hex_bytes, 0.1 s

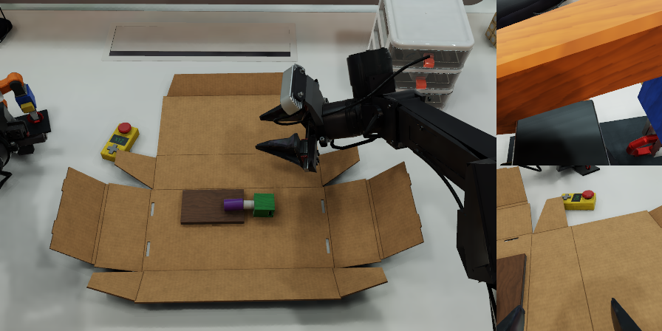R 25 616 498, -92 37 12, 13 1 99, 58. L -435 678 562, -19 40 90, 98 1 20, 43. Camera 698, 0 82 58, 100 0 0

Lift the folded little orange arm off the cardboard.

800800800800800800534810805804800800800569
